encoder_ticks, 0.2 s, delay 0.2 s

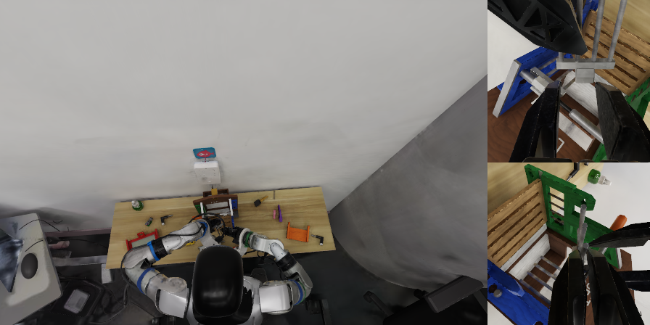R joints -20 -33 23 -22 -73 -39 26, 231 14 177, 37 80 -47, -14 55 82, 3. L joints -48 59 -46 -33 35 2 -61, 250 45 185, 39 -43 -82, -33 76 -56, 23. Camera 30 -40 1205, 43 -2 -90, -1 -100 2
1823,1672,2309,1798,1216,1599,2343,3,1506,2722,1519,1673,2451,2071,1357,23

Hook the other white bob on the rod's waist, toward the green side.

1823,1672,2308,1798,1216,1599,2342,0,1514,2773,1566,1615,2394,2080,1335,25
